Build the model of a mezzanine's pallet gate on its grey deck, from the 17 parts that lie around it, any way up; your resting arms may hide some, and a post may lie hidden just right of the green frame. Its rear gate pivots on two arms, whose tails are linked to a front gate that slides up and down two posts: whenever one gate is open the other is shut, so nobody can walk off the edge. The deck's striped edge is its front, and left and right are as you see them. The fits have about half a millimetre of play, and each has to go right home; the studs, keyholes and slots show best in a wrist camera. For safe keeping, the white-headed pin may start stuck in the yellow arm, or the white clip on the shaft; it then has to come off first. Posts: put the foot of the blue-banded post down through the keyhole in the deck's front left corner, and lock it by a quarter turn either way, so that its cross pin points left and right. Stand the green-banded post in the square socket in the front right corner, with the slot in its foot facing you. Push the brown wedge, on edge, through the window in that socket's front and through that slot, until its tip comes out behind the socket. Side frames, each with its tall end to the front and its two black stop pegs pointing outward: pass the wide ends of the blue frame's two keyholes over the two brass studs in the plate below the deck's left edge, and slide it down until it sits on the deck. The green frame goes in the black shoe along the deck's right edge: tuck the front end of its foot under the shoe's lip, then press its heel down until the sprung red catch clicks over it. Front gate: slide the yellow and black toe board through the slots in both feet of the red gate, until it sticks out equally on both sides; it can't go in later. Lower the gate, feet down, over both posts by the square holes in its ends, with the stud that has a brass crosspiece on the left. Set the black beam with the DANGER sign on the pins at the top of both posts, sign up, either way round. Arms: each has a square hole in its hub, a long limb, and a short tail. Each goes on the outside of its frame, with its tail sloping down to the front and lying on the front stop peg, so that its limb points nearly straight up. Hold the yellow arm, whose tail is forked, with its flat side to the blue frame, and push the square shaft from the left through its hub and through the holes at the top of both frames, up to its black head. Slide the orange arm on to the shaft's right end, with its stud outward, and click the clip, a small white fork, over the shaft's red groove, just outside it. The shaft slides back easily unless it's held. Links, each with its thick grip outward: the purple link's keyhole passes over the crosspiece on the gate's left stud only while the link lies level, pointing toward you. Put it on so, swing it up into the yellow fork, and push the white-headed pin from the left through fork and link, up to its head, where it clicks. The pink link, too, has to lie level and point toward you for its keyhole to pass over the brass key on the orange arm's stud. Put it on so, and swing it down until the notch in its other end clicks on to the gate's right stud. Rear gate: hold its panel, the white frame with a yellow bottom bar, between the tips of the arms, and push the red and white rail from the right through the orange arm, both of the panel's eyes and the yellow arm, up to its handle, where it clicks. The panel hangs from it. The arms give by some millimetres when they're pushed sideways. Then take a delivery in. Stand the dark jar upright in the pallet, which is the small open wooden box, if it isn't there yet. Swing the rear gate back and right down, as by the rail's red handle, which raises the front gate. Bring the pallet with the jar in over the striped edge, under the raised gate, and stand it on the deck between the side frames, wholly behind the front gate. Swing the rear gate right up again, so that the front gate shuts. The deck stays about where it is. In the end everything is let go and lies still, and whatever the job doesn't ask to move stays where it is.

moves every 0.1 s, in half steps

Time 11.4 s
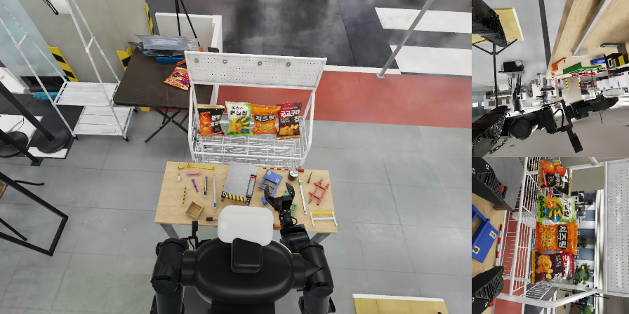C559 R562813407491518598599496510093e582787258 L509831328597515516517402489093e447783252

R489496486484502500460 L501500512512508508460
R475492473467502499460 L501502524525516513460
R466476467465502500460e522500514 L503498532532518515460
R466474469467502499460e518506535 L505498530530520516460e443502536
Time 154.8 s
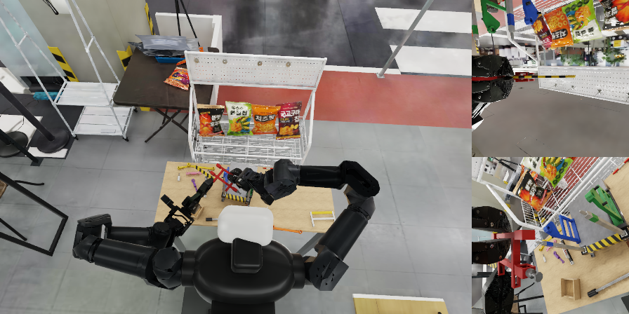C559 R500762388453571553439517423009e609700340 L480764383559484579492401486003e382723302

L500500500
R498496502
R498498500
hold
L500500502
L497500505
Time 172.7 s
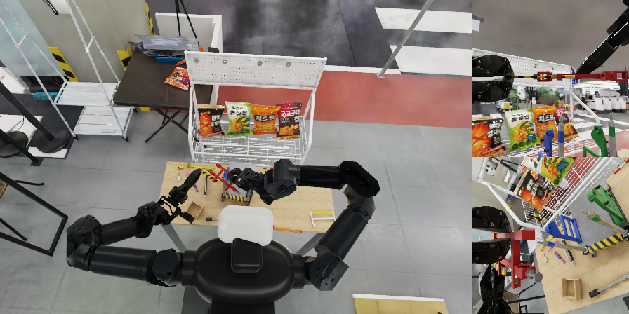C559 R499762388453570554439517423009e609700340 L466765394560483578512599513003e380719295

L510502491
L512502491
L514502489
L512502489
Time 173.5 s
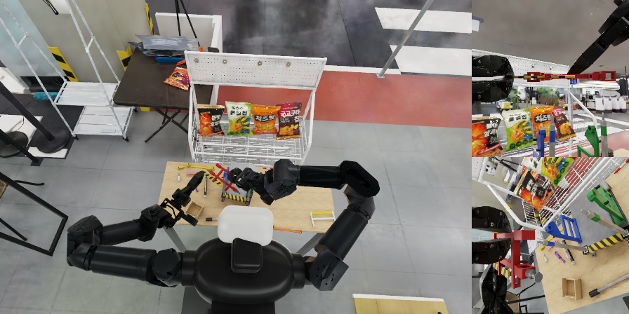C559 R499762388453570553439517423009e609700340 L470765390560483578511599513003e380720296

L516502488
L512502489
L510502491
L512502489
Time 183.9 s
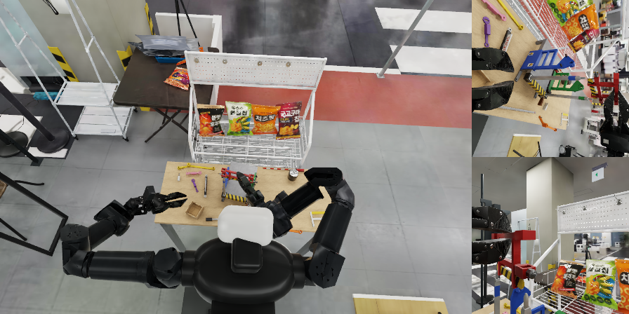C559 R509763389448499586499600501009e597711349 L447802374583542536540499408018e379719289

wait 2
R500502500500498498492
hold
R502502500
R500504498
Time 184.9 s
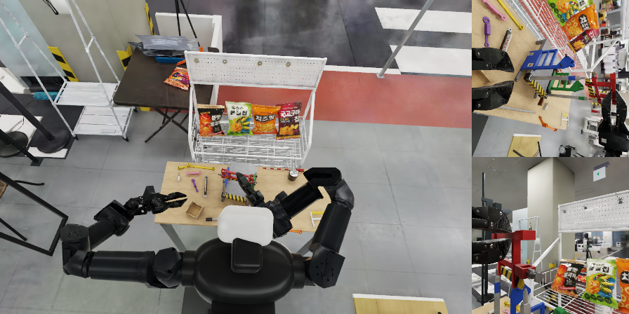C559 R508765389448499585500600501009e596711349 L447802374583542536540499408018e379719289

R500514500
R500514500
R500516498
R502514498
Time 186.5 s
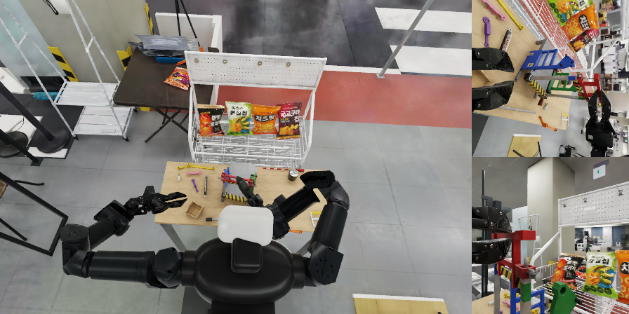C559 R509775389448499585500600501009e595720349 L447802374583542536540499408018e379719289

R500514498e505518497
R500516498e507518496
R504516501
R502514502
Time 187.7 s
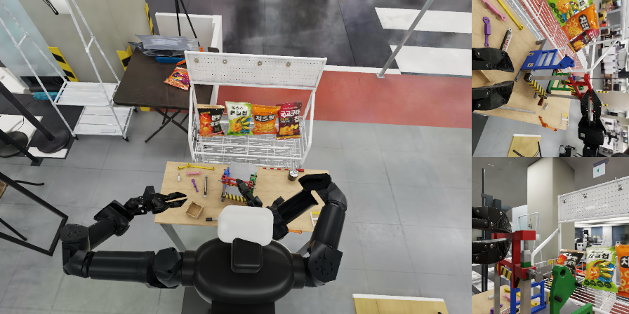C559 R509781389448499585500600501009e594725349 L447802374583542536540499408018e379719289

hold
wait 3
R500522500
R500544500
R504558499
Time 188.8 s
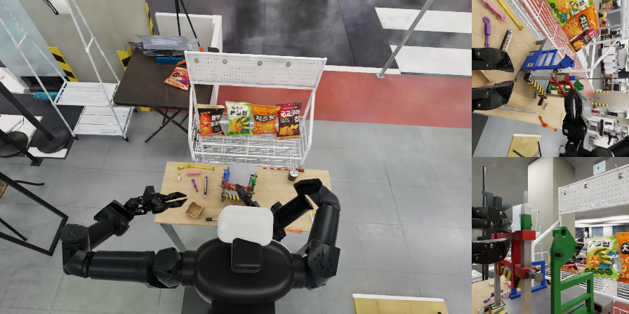C559 R508797389447499585500600501009e591735348 L447802374583542536540499408018e379719289

R502558500e499544486
R502534500e506530488
R506532499
R502532502
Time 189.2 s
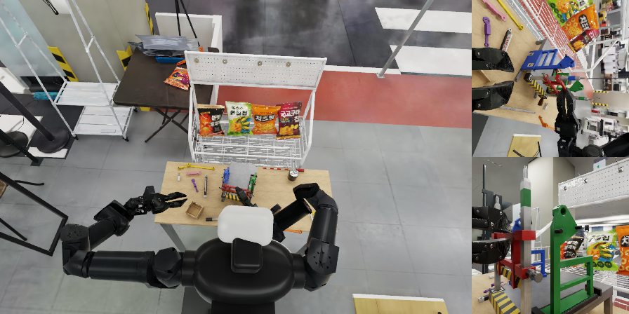C559 R509804389447499585500600501009e590741346 L447802374583542536540499408018e379719289

R502536500
R502522500
R502516500
R500516500
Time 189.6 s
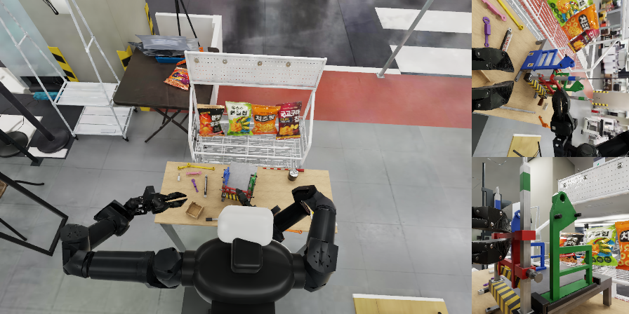C559 R509808389448499585500600501009e589744346 L447802374583542536540499408018e379719289

R500518500
R500518500e506516490
R500516500e508516490
R504518499
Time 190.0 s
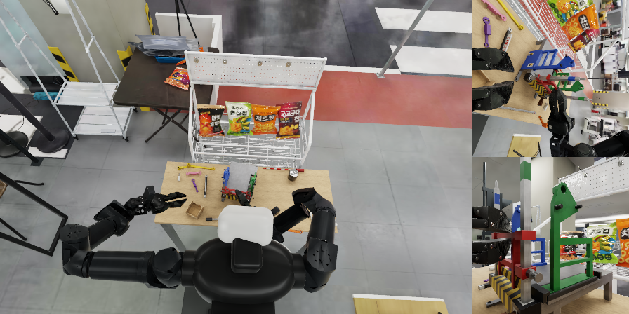C559 R509812389447499585500600501009e589747344 L447802374583542536540499408018e379719289

R502514500
R502508500
hold
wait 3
R500502500498500500515 L507510513493488506508
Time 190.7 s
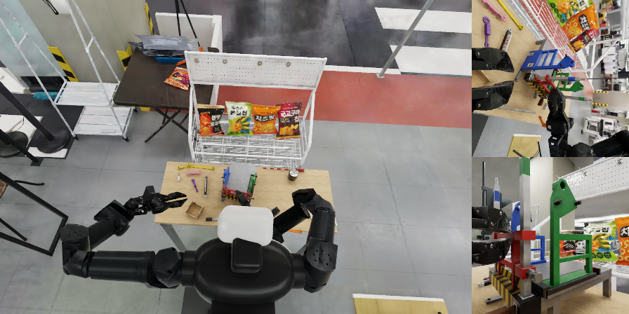C559 R509813389447499585500600501010e589748344 L447803374582544537542499409019e379719289

R500502500498500500515 L514520527484478512508
R500500502500500500512 L526512531482476510507
R500500502500500500506 L526508535484474510500
R508500488 L526512533482474510500
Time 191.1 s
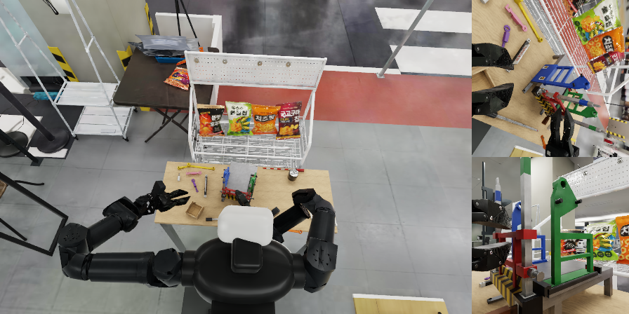C559 R509813389447499585500600501022e590748343 L449808381569557546560491421026e379718289

R517500478 L528514533482476510500
R531504456 L530512534484478512500
R538504442 L528514533484478512500
R527506457 L523504519491488506500
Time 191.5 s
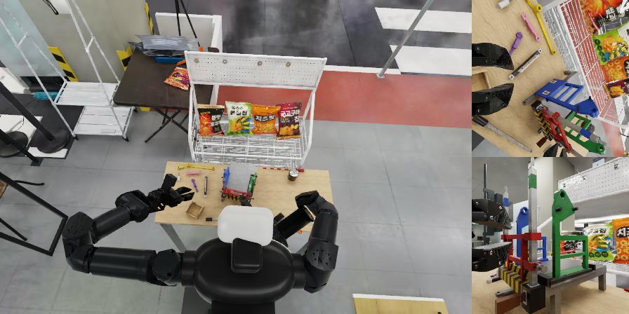C559 R514813382447499585500600501023e593749342 L452812387555567549574488434026e380718295

R526504480486510493500e531504485 L523506519489486507500
R533500492477518489500e537498483 L518518527482476510500
R533494490471522490500 L532516534482476510500
R531492491471522490500 L528516535482476512500
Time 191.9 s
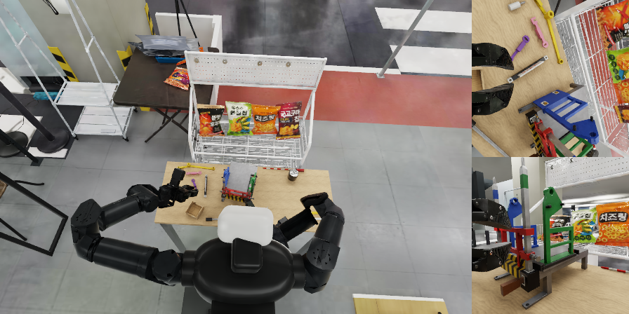C559 R521814378459518589508598483023e599749339 L456817393540578548586486450026e384717308

R526490490472522492500 L524520533482476512500
R527492492472522492500 L526518535482476510500
R523490493472524494500 L524520533480476513500
R523488495474524496500 L524520533480476513500
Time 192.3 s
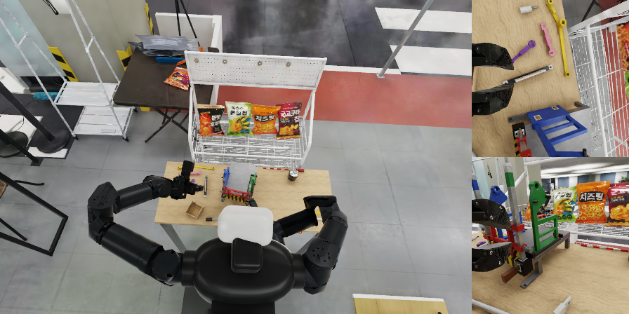C559 R527814376476540589510592461023e602751336 L460821399524587542595489470026e392718323

R521490495475526498500e488508503 L526520535482474512500
R526492496472526496500e479496515 L524522533482474512500
R524490505474526496500 L526524533480474511500
R524488507476526495500 L525524535480474513500
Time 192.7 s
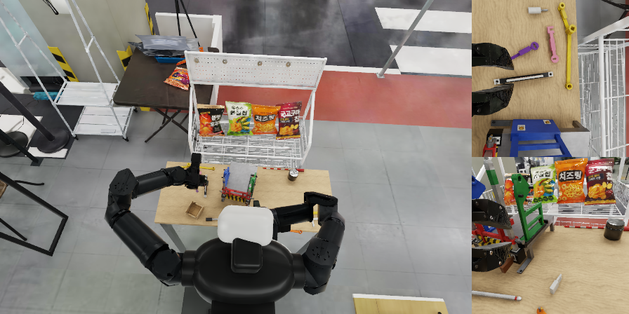C559 R532814373491556582505583444023e599752337 L463825405509594534599494488026e402719336

R523494501476524495500e482452537 L519542530486480509500
R520490506479524499500e485436540 L518562525491488506500
R516488507487516499500 L507558515493490504500
R519492504485518497500 L507528505
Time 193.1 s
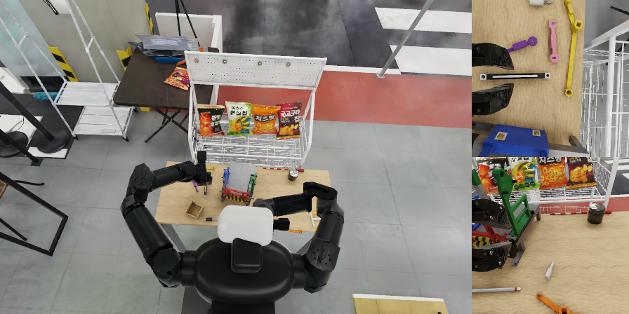C559 R537813372506571570495571429023e596743343 L466835411500596526600499500026e415724344

R523498495477524497500e492442527 L502508502e510496506
R523492501477526499500e492430528 Le505492505
R525486502477526499500
R525490501475528499500 L504498501
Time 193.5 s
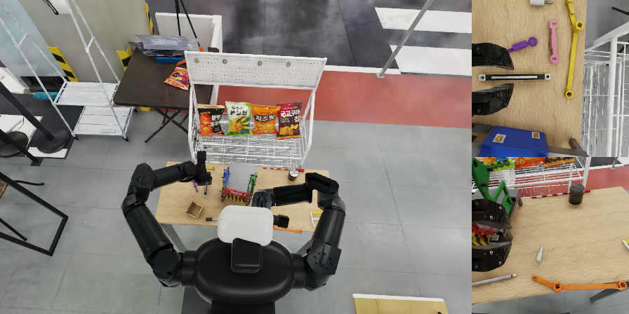C559 R541813369518583553481555419023e595732347 L465836411500597526600500501026e416724345

R523492501478528501500 L504498501
R521492501478530503500e502444510 L504500501
R522492497479530505500e506442507 L504500499
R525488502480530503500 L504500499
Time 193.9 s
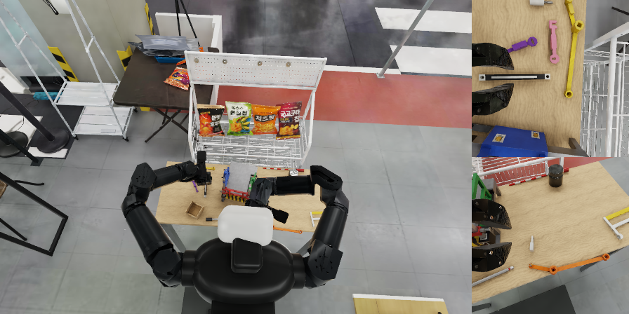C559 R545812367525591532463540416023e596724349 L466836411500597526600500501026e416724345

R524492499478530503500 L504500499
R522494499479530505500 L504500499
R522494497479532505500 L504500499
R520494497479532507500
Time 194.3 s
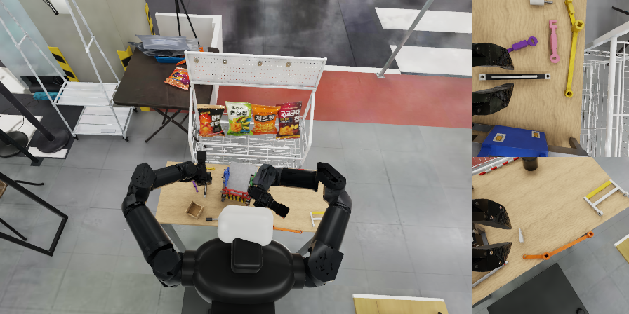C559 R549812365526596510444524421023e598721348 L466836411500597526600499501026e416724345

R520494497481532506500
R522494497481532506500
R519494496481532506500
R519496496481532508500
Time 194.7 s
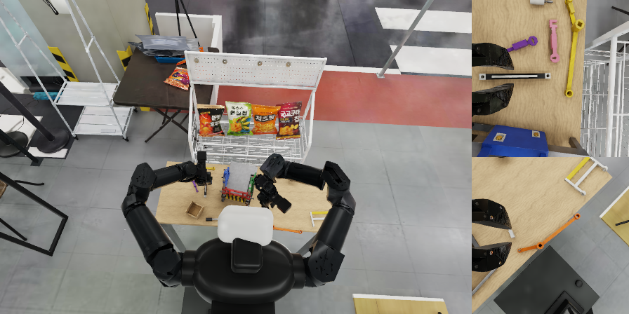C559 R552811363521597491426509433023e601720347 L466836411500597526600499501026e416724345

R519496496479532509500
R519496494481534508500
R518496496483534508500
R515496494484534510500
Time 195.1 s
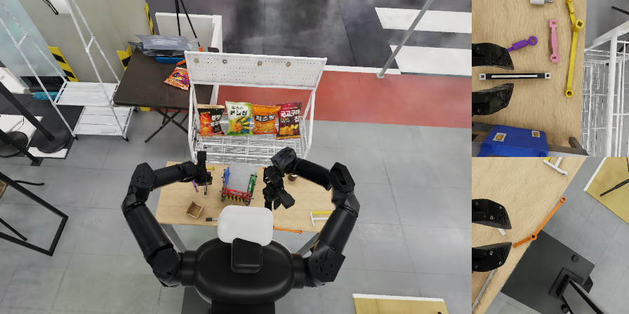C559 R555810361510596474412496452023e605721345 L466836411500597526600499501026e416724345

R515496494484534510500
R517496492484534510500
R515498493484534510500
R515500493484534512500
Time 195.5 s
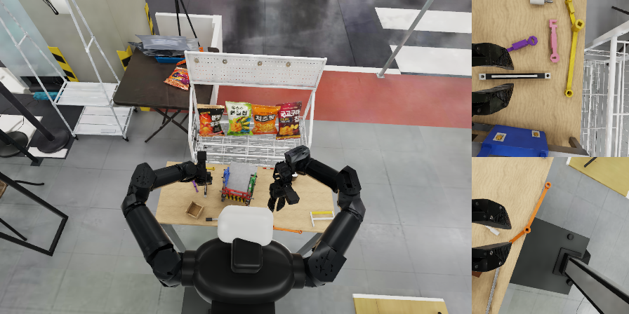C559 R556809360496593463405485473023e610721342 L466836411500597526600499501026e416724345

R512500491486536511500
R512498491486536511500
R512498491486534511500
R510498491486534511500
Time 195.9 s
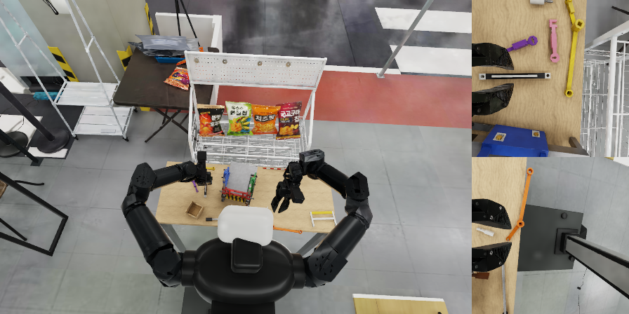C559 R558808358476587457403474502023e617723336 L466836411501597526600499501026e416724345

R510498490486534511500
R510498490486536511500
R508498490486536511500
R508498490489534513500
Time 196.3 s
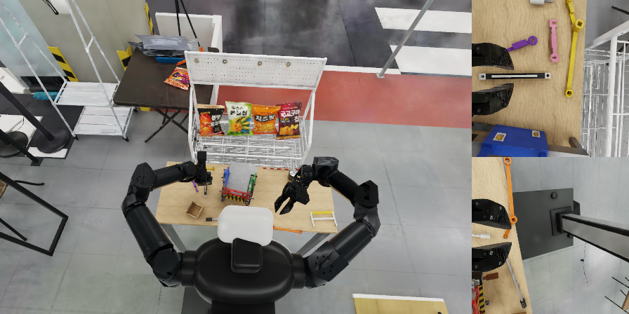C559 R560808357458580458410468529023e624724328 L466836411501597526600499501026e416724345

R506498488489534513500
R506498488488536511500
R506498488488534511500
R506496488489534513500
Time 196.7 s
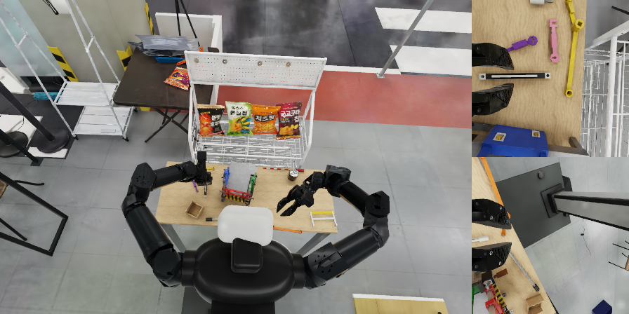C559 R561807356443574464421464550023e631725320 L466836411501597526600499501026e416724345

R504496489491536512500
R504496489491536512500
R501496487491534512500
R501496487490534510500
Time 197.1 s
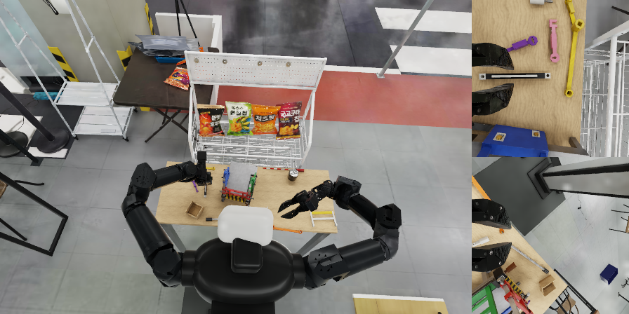C559 R561806355429566476441462571023e637725309 L466836411501597526600499501026e416724345

R501496487491536512500
R499494488491536512500
R501496487489534513500
R497494488491534512500
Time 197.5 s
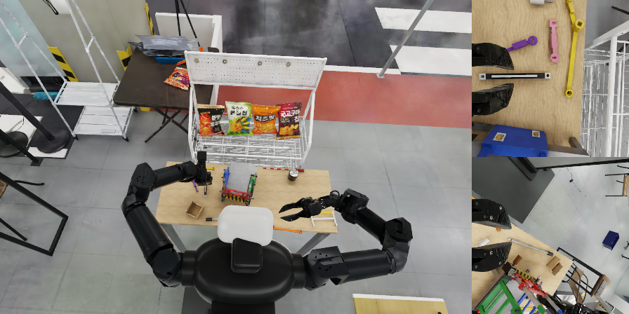C559 R561805354419559492465463586023e641724297 L466836411501597526600499501026e416724345

R499498488490536510500
R499496486491536512500
R497496486491534512500
R497496486490534510500
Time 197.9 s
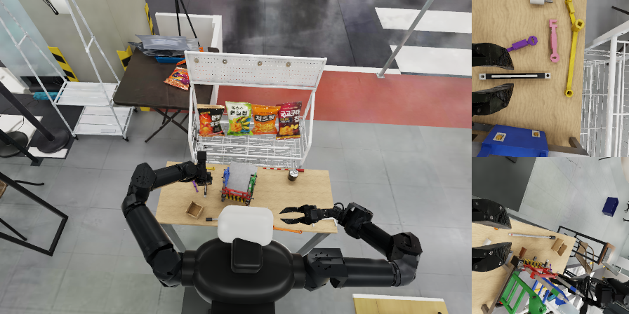C559 R562805353415552513495467594023e643722284 L466836411501597526600499501026e416724345

R495494489490536510500
R496496491494520508500
R496498491497504503500
hold
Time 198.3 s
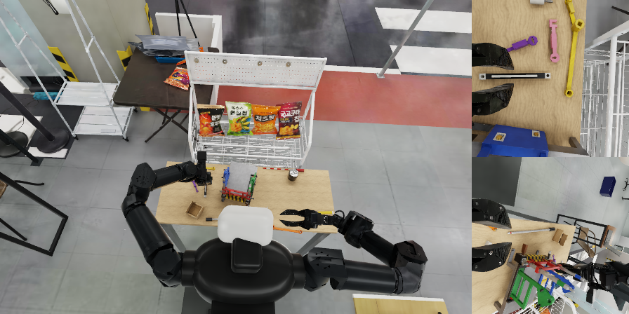C559 R561804351416549522507471595023e643721277 L466836411501597526600499501026e416724345

hold
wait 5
R500498498497516505500
R499496496494530510500
R496500484490534510500
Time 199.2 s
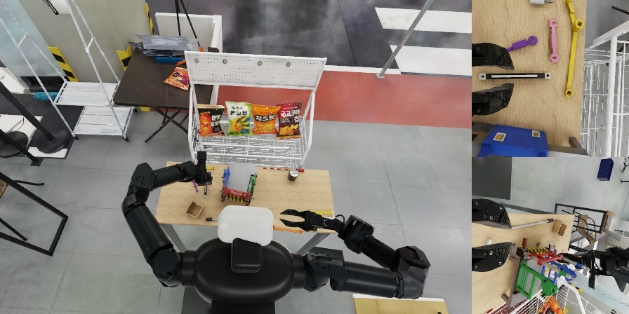C559 R561803352417547531519472594023e643720274 L466836411501597526600499501026e416724345

R493500485488534511500
R493500485489534513500
R493500485489534513500
R493500485488534511500
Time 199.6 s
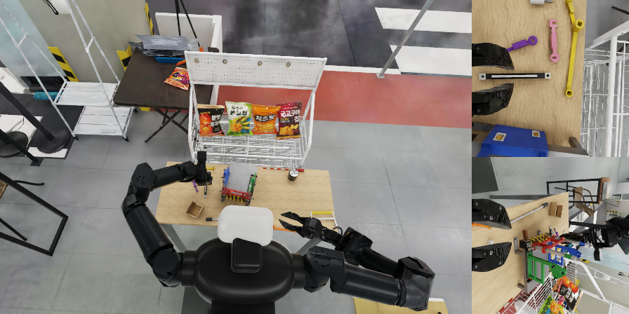C559 R561803351425543551548482586023e642718265 L466836411501597526600499501026e416724345

R489498486488534511500
R486498485486534511500
R486498485487534513500
R484498485489532513500e501492504
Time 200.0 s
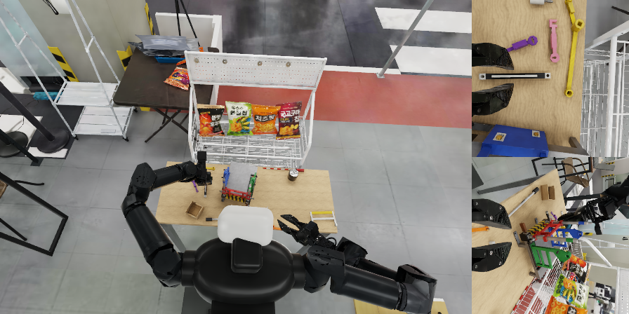C559 R560802350437541566570493571023e642716261 L466836411501597526600499501026e416724345

R482500486488530511500e503496512
R482500486492518508500
R487502489495506503500
R497502497
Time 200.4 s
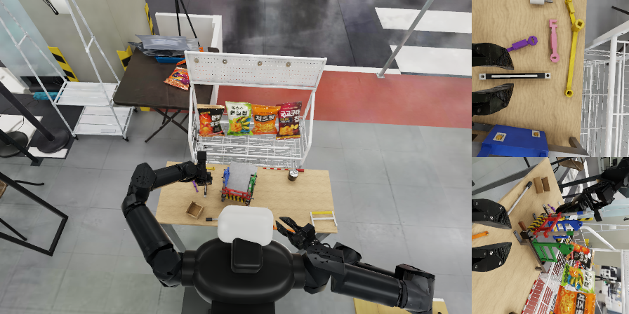C559 R558802348443542571578499563023e642716262 L466836411501597526600499501026e416724345

hold
hold
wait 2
L499514504
L498524509
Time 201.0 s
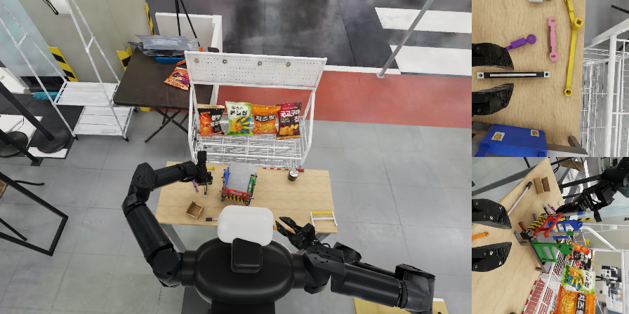C559 R557802348443542570578500563023e642716262 L467837412501596526600499501026e416724345

L493526506
L494522501500498502500
L496520501
L496518501
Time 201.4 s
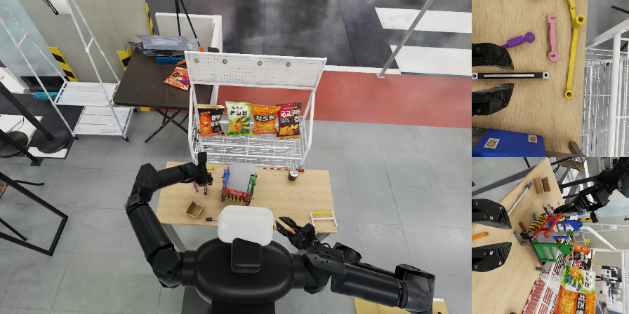C559 R557802348443542570578500563023e642716262 L466840412500596527600499501026e418726346

L496512501
L496512501
L498514502
L497516503
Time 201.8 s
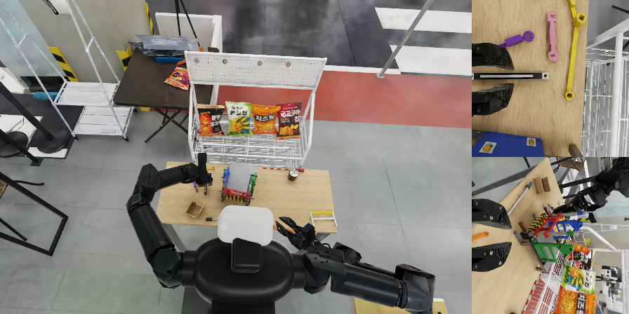C559 R557802348443542570578500563023e642716262 L466843413500596527600499501026e419728346

L496512501
L496506499
hold
hold
hold
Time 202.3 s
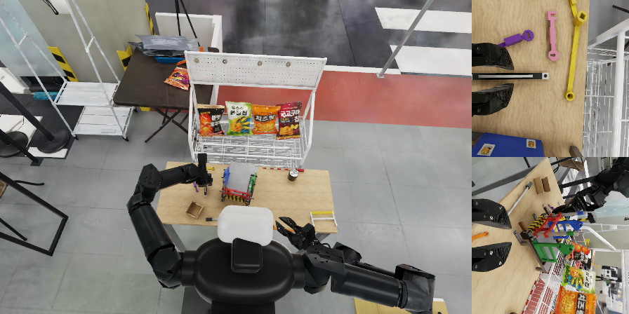C559 R557802348443542570578500563023e642716262 L466844413500596527600499501026e420728347

L498502498500500500474
L498502498500500500474
L498500500500500500482
hold
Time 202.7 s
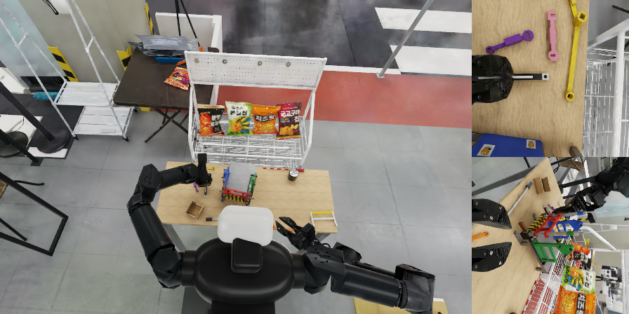C559 R557802348443542570578500563023e642716262 L466844413500596527600499501004e420727347

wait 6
L506458507500506500497
L511414514500512500498
L526396533502524500497
L535406537502534498497
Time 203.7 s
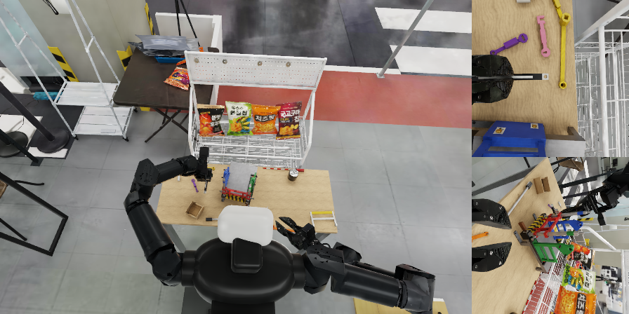C559 R557802348443542570578500563023e642716262 L468832414503597525600499491004e419721347

L539418534502538500497
L536422531504536499497
L536426525504536499497
L535428521502536500497
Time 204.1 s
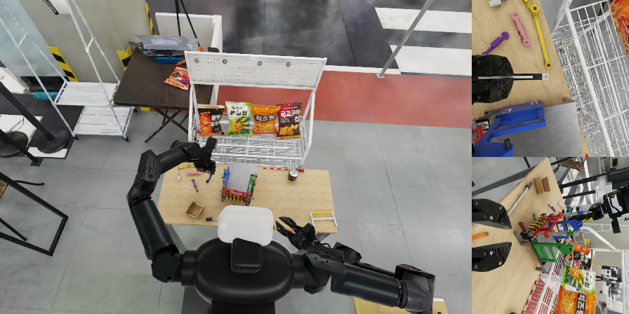C559 R557802348443542570578500563023e642716262 L476816418511597523592498461004e425711350

L538430516502538500497
L538430514502538500497
L536434506502538500497
L536436504504536499497
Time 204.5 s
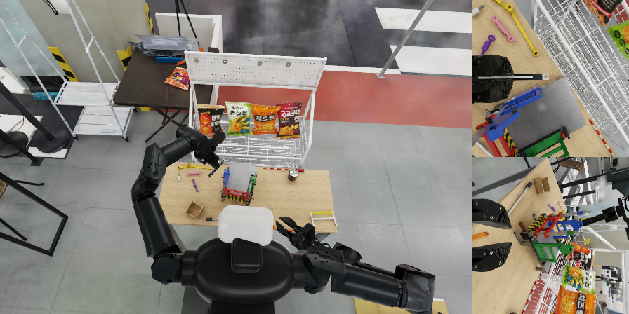C559 R557802348443542570578500563023e642716262 L483803419518597519578498437004e431702352

L536440498502538500497
L537442492502538500497
L538444487502538502497
L535448482500538502498
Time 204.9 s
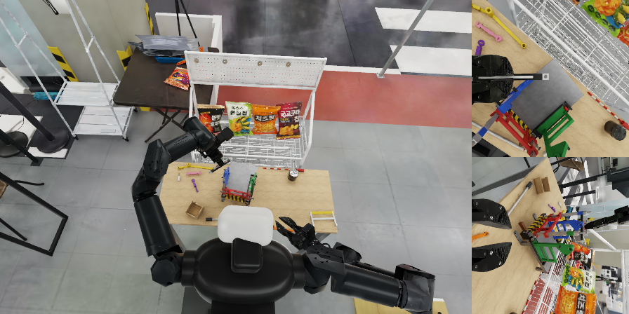C559 R557802348443542570578500563023e642716262 L490792417523596513558497418004e433695351

L534452478502538500497
L534454478502538500497
L532456470500538500497
L534458470502538500497
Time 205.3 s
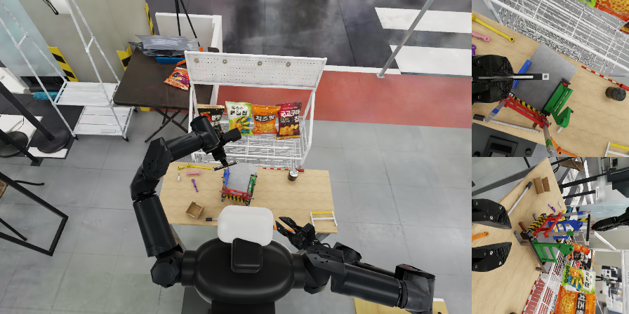C559 R557802348443542570578500563023e642716262 L495784412526596507537497407004e435689350

L533462464502540500497
L532462460502540500498
L531464456502538500497
L530466452500538500498
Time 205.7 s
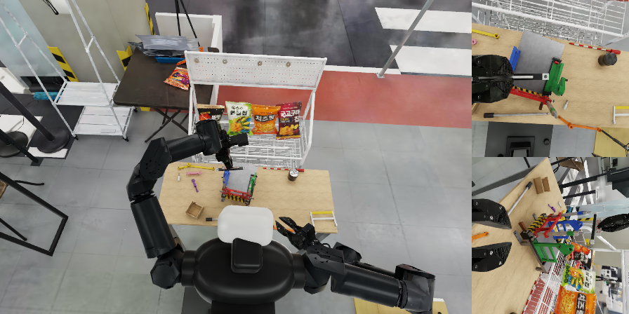C559 R557802348443542570578500563023e642716262 L502777403527596500509498400004e434683347

L528472453500534500498
L524478460502528500498
L519484465500524500498
L510490479500514500497
